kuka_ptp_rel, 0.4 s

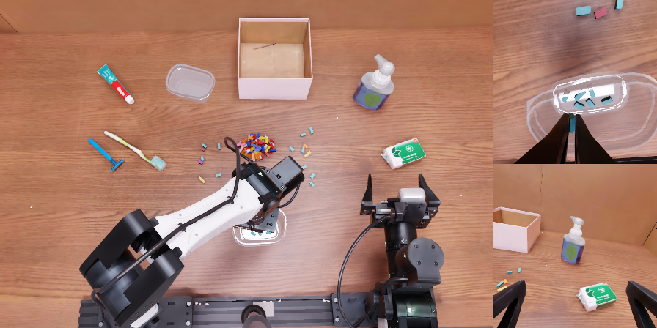R joints -3 1 0 -5 2 -12, 242 -269 178, 99 -9 -10, -7 -98 21, 91. L joints -50 103 66 -56 0 -38, 191 19 62, -2 3 -100, -21 -98 -2, 6. Camera 24 31 909, 34 0 -94, -2 -100 0

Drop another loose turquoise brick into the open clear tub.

L: PTP_REL {A1 -0.80, A2 -0.08, A3 -0.67, A4 0.61, A5 -0.03, A6 0.17}
L: GRIP(18.6)
